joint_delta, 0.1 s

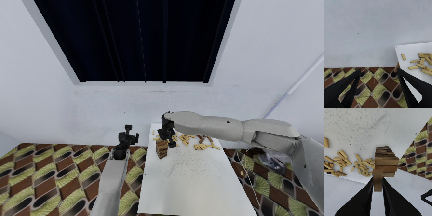R joints -75 -29 92 99 29 37 76, 533 41 202, 11 4 -99, -36 93 0, 21. L joints -8 10 4 -116 1 46 1, 581 303 187, 89 8 -46, 1 -99 -15, 89. Torso joints -485. Base. Camera 154 61 769, 79 1 -61, 1 -100 0

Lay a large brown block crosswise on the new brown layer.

R512501493498503502504479 B500500500
